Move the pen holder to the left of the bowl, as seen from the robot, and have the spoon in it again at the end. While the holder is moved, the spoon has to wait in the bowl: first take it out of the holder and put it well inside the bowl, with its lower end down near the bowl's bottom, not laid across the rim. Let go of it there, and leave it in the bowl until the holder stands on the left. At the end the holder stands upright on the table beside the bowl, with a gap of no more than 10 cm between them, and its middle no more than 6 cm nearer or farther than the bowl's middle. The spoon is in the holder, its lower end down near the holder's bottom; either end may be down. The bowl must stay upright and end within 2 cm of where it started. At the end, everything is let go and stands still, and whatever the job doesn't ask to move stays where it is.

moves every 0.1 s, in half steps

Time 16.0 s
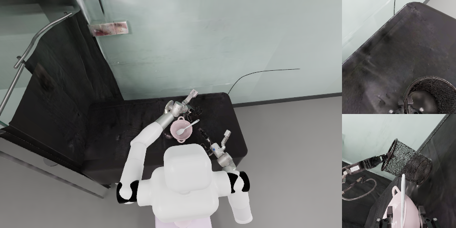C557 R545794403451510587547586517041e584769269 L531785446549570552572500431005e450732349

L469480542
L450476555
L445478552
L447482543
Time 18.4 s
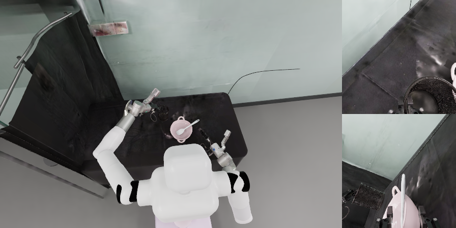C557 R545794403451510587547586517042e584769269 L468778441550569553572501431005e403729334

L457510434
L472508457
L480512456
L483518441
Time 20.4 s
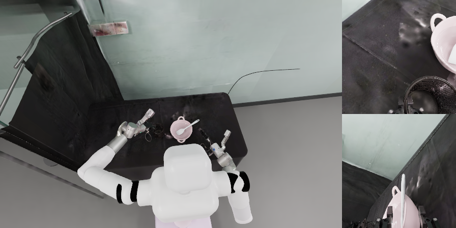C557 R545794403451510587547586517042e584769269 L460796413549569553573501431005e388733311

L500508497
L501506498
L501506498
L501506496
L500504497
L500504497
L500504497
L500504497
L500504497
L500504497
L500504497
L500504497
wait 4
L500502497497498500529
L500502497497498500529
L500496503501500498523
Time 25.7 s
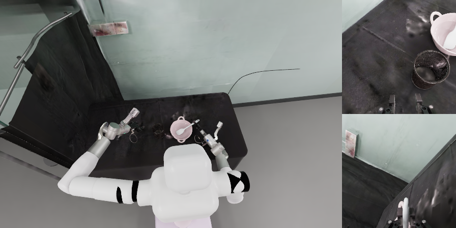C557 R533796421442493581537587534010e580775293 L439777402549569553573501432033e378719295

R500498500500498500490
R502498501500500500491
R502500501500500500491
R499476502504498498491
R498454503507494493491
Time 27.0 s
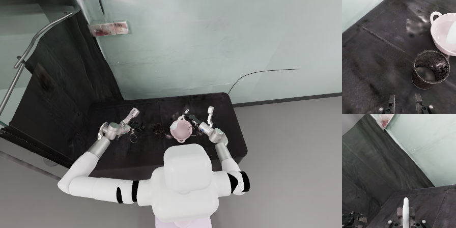C557 R511762420422492562545561565010e586772304 L439777402549569553573501432033e378719295

R415428485522480479491
R413432484522480479491
R419452483520484482491
R428462487518488486491
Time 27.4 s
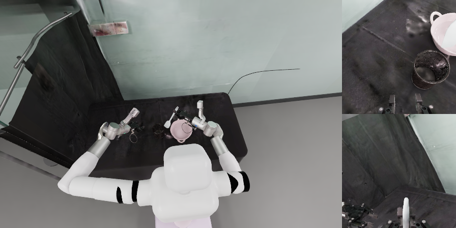C557 R494751417414496551544544578010e586769314 L439777402549569553573501432033e378719295

R432472488513488489491
R457480491507492493491
R466488493506494495491
R461490492506494492491
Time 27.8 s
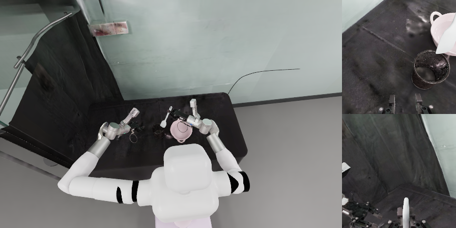C557 R485748415411498546542537583010e583768319 L439777402549569553573501432033e378719295

R459486492507494493491
R467488494506494495491
R474492496505496496491
R481494496
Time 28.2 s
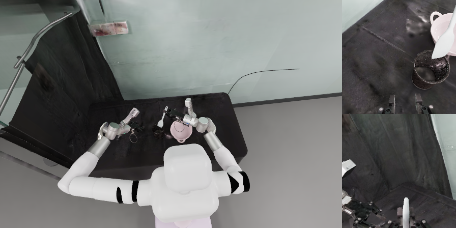C557 R479746414410500543540532586010e582768322 L439777402549569553573501432033e378719295

R484494495501498498491
R485496497502496497491
R484494498
R484496498502498497491
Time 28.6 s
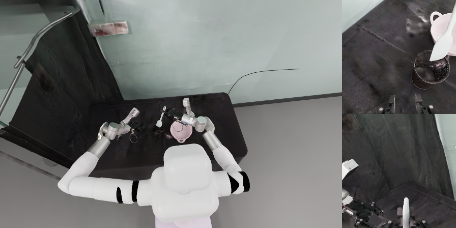C557 R476746413409501541539530587010e581767324 L439777402549569553573501432033e378719295

R484496495
R490498497
R494498498
hold
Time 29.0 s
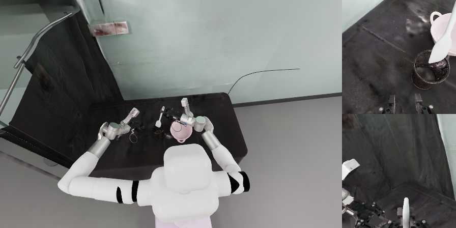C557 R475745413409501541539529587010e580767324 L439777402549569553573501432033e378719295

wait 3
R498530499
R496560499
R495582496
R495580496
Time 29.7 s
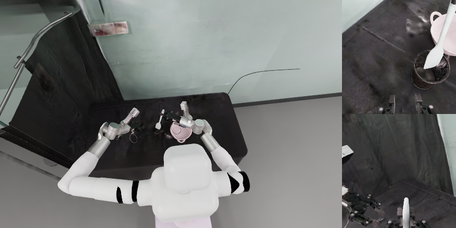C557 R474756413409501541539528588010e579768322 L439777402549569553573501432033e378719295

R495568496
R495564496
R497556498
R497552498
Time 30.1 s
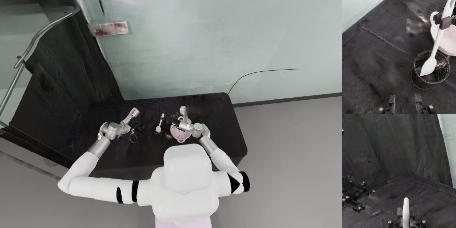C557 R473767413409501541539528587010e578769321 L439777402549569553573501432033e378719295

R497540498
R498532496
R498526496
R500522497
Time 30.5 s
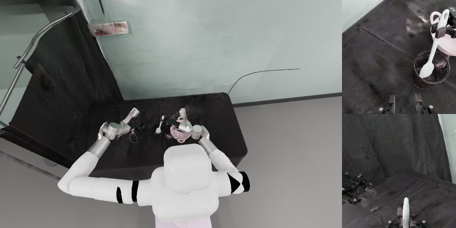C557 R473773413409501541539529587010e578770320 L439777402549569553573501432033e378719295

R500520497
R500518497
R498518496
R497518498
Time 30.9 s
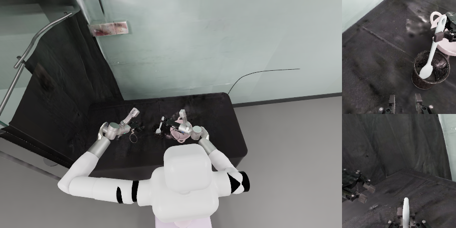C557 R473776413409501541539529587010e577770320 L439777402549569553573501432033e378719295

R498514499
R500508497
hold
hold
hold
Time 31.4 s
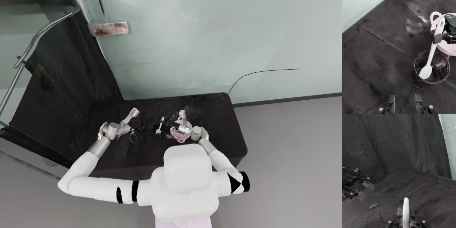C557 R473777413409501541539529587010e577770320 L439777402549569553573501432033e378719295

R500502497500498500540
R501502498500498500540
R502500501500500500539
R500498503500500500519
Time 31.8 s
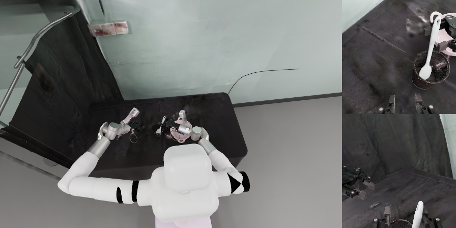C557 R472777412408501540539529588051e577770320 L439777402549569553573501432033e378719295

R500498503500500500506
hold
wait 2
R517500493
R535500483
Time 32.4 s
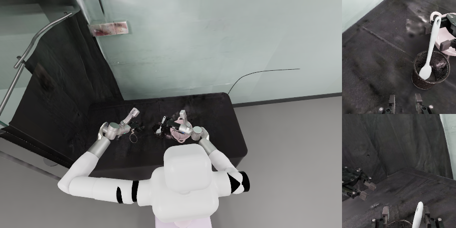C557 R474777412408501540538529588054e578770319 L439777402549569553573501432033e378719295

R554492477
R556484474
R542486483
R540476482
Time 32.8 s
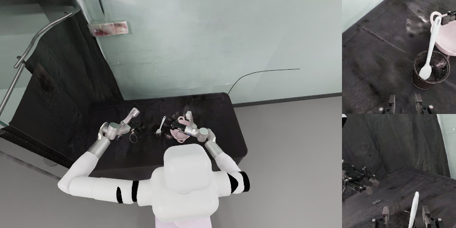C557 R484773407408501540538529588054e586769314 L439777402549569553573501432033e378719295

R548460478
R545464483
R531478488
R513490492
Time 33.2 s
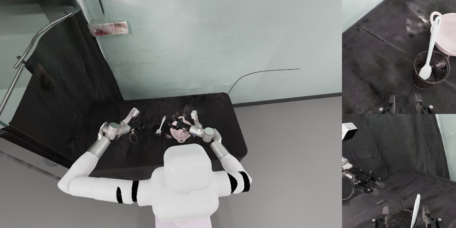C557 R490767404408501540538529588054e592768311 L439777402549569553573501432033e378719295

R506498499
hold
hold
hold
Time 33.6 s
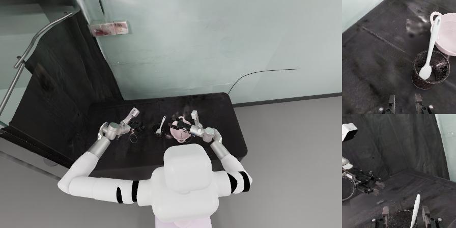C557 R491767404408501540538529588054e593768310 L439777402549569553573501432033e378719295

hold
hold
hold
hold
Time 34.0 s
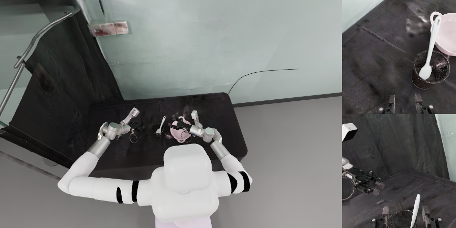C557 R491767404408501540539529588054e593768310 L439777402549569553573501432033e378719295

hold
hold
hold
hold
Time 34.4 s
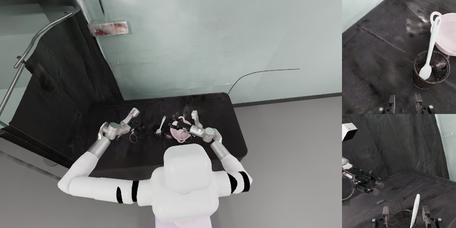C557 R491767404408501540539529588054e593768310 L439777402549569553573501432033e378719295

done
